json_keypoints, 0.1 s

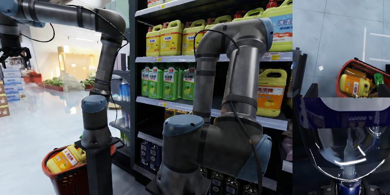R 520 -274 216, 95 25 21, -25 97 -1, 35. L -184 667 530, 7 36 -93, 99 10 12, 88. Camera -396 -396 538, 77 60 -21, 61 -79 0
{"right": {"points": [406.1, -303.5, 190.9, 526.6, -300.6, 216.2, 512.7, -247.2, 216.0]}, "left": {"points": [-193.0, 624.4, 642.1, -131.0, 672.5, 536.6, -237.3, 661.9, 524.1]}}

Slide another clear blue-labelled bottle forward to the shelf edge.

{"right": {"points": [403.6, -298.3, 191.0, 526.1, -310.1, 216.2, 510.7, -237.6, 215.9]}, "left": {"points": [-192.9, 624.2, 642.0, -130.9, 672.5, 536.5, -237.2, 661.7, 523.9]}}
